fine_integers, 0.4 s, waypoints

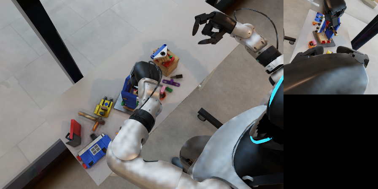R 294 -260 221, 24 89 -40, 90 -5 43, 28, tips -20 69 129, -21 103 123, -51 43 53. L 331 -30 145, 19 9 -98, 38 -93 -1, 25, tips 20 65 126, 15 92 124, 47 33 51. Camera 134 191 719, 28 -30 -91, -73 -68 0
29434,-26049,22090,-14388,-18129,-13932,2800,-2046,6948,12903,-2125,10293,12328,-5063,4272,5326,33061,-3028,14500,-30186,-5926,-3219,2488,1962,6547,12574,1550,9245,12426,4718,3316,5078

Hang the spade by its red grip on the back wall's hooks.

29442,-26049,22109,-14398,-18140,-13940,3408,-2039,7005,12890,-2099,10216,12307,-5062,4272,5326,33346,-3013,13898,-30023,-5905,-3939,341,1964,6530,12577,1558,9272,12434,4718,3316,5078
